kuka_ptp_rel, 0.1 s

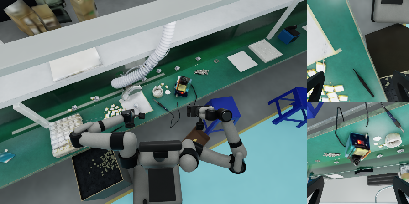R joints 50 83 115 -136 24 -67 -92, 280 -254 334, 58 0 -82, 2 100 1, 89. L joints -53 73 -73 -140 -6 59 -57, 313 184 110, 2 1 -100, -100 -2 -2, 89. Camera -169 36 1267, 48 -2 -87, -5 -100 0

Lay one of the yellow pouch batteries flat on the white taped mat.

L: PTP_REL {A1 0.62, A2 -1.10, A3 1.51, A4 2.51, A5 0.71, A6 -0.49, A7 -0.38}
L: GRIP(71.5)
